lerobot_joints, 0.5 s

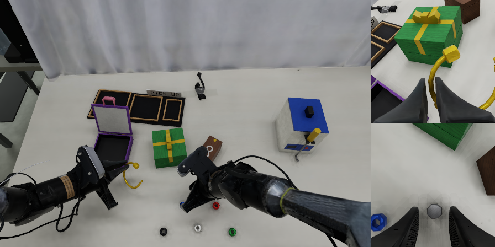R joints 44 112 -58 -1 16 1, 296 -8 34, 30 29 -91, 69 -72 0, 28. L joints 11 105 -24 65 -54 -1, 319 190 82, 61 -63 -48, -78 -58 -23, 4. Camera 75 18 655, 56 3 -83, 5 -100 0
{"right_j1.pos": 43.8, "right_j2.pos": 112.0, "right_j3.pos": -57.9, "right_j4.pos": -0.6, "right_j5.pos": 15.8, "right_j6.pos": 1.2, "right_grip.pos": 29, "left_j1.pos": 10.7, "left_j2.pos": 105.0, "left_j3.pos": -23.8, "left_j4.pos": 65.4, "left_j5.pos": -53.9, "left_j6.pos": -1.2, "left_grip.pos": 4}

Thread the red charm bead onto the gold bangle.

{"right_j1.pos": 49.9, "right_j2.pos": 97.1, "right_j3.pos": -39.8, "right_j4.pos": -31.9, "right_j5.pos": 15.8, "right_j6.pos": 49.1, "right_grip.pos": 36, "left_j1.pos": 10.7, "left_j2.pos": 105.0, "left_j3.pos": -23.8, "left_j4.pos": 65.4, "left_j5.pos": -53.9, "left_j6.pos": -1.2, "left_grip.pos": 0}
